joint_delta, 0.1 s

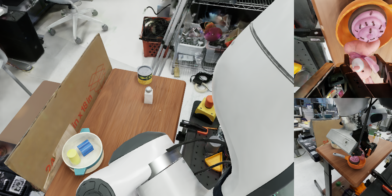R joints 46 19 -16 -133 -27 132 142, 424 147 56, -2 -48 -88, 100 -2 -1, 44. Camera 334 362 683, 22 -60 -77, -94 -35 0

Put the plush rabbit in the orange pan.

R501522501521502500513540
